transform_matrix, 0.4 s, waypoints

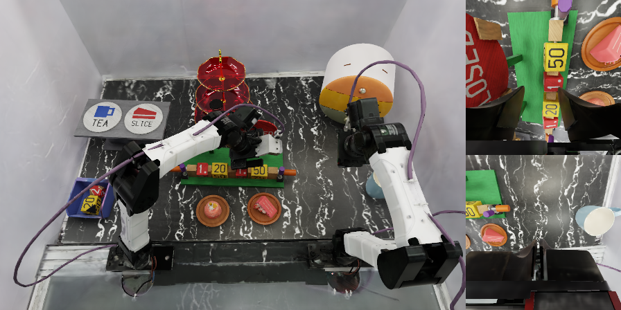R 217 -294 201, 44 -5 -90, -10 -99 1, 5. L 287 -22 108, 12 -43 -89, -99 3 -15, 60. Camera -189 3 940, 51 1 -86, -1 -100 -2
right matrix: 0.892 -0.101 0.440 0.217 -0.088 -0.995 -0.051 -0.294 0.443 0.007 -0.897 0.201; gripper: 0.005
left matrix: -0.089 -0.988 0.123 0.287 -0.902 0.027 -0.431 -0.022 0.422 -0.149 -0.894 0.108; gripper: 0.060

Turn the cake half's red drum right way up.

right matrix: 0.887 -0.105 0.450 0.220 -0.094 -0.994 -0.048 -0.294 0.453 0.000 -0.892 0.202; gripper: 0.004
left matrix: -0.113 -0.985 0.132 0.289 -0.915 0.051 -0.400 -0.015 0.387 -0.166 -0.907 0.099
